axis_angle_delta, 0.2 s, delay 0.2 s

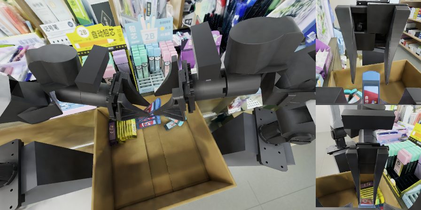R 104 -49 258, 17 94 -31, 98 -18 -1, 55. L 108 -15 223, -17 -96 -23, -99 17 4, 27. Camera -42 -28 519, 48 -7 -88, -14 -99 0

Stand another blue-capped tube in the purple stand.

right position: -0.2 -0.1 -0.3; rotation: -0.74 0.52 0.42 1.0; gripper: 1.8
left position: 0.2 -0.1 0.7; rotation: -0.82 -0.57 0.00 1.0; gripper: 1.7
